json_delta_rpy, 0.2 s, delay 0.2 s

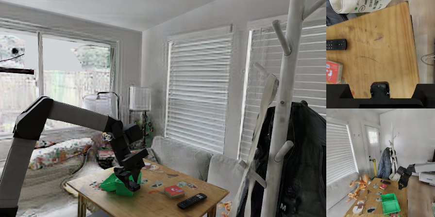R 423 -44 105, 30 -33 -89, -95 -2 -32, 31. Camera -14 -719 502, 65 75 -12, 76 -65 5

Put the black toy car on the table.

{"arm": {"position": {"x": -1.0, "y": 0.6, "z": -27.1}, "rotation": {"roll": 0.5, "pitch": 3.9, "yaw": 0.1}, "grip": 0.27}}
